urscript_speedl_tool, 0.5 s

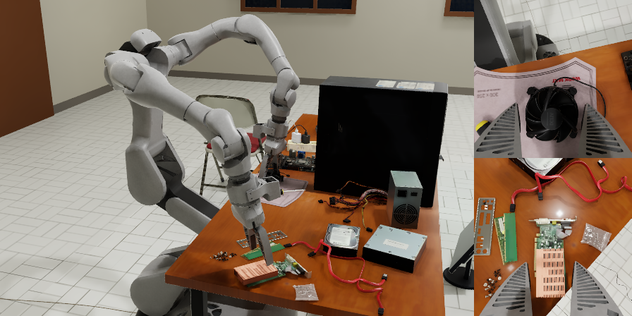R 65 731 1242, 23 97 11, 44 -1 -90, 83. L 126 774 1905, -13 99 7, 53 1 85, 115. Camera 807, 0 34 94, 100 0 0

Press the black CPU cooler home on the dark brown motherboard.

speedl(in_tool([0.000, 0.000, 0.000, 0.00, 0.00, 0.00]), a=5) # right
rq_move(77) # right
speedl(in_tool([0.000, 0.001, -0.001, 0.00, 0.00, 0.00]), a=5) # left
rq_move(9) # left
